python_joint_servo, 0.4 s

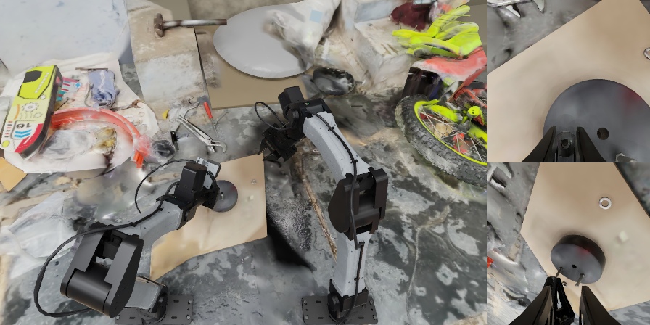R joints 17 117 112 -71 -26 62, 402 -46 173, 8 49 -87, -64 -64 -43, 21. L joints -21 81 36 1 0 0, 342 117 81, 67 -26 -70, -37 -93 0, 15. Camera -133 35 907, 57 -2 -82, 0 -100 3
right.servo_j([0.302, 2.036, 1.956, -1.237, -0.462, 1.079])
right.gripper.move(0.021)
left.servo_j([-0.370, 1.415, 0.629, 0.009, 0.005, 0.006])
left.gripper.move(0.015)

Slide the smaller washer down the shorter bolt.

right.gripper.move(0.022)
left.servo_j([-0.370, 1.423, 0.622, 0.025, 0.004, 0.006])
left.gripper.move(0.010)
